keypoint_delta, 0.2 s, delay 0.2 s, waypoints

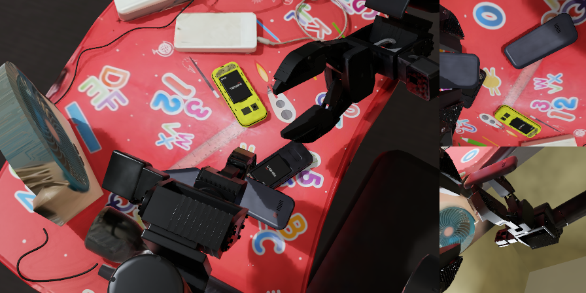R 83 853 413, -78 -17 -60, -20 -85 49, 66. L 24 907 319, 23 87 44, 34 -49 80, 50. Camera 985, 0 92 39, 100 0 0

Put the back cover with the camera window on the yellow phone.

R496501497502495500504502495 L473502508528458517555468545
